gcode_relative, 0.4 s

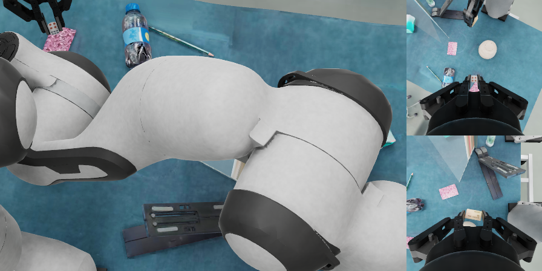R 250 193 152, -5 -25 -97, -100 4 4, 43. L 463 293 219, -27 -12 -95, -40 91 0, 16. Camera -113 -34 1219, 35 3 -93, 8 -100 0

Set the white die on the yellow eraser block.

T1 G91 G1 X13.7 Y43.6 Z-14.7 A-3.6 B-1.5 C-1.0 S3.4
T2 G91 G1 X0.0 Y0.0 Z0.0 A0.0 B0.0 C0.0 S0.4
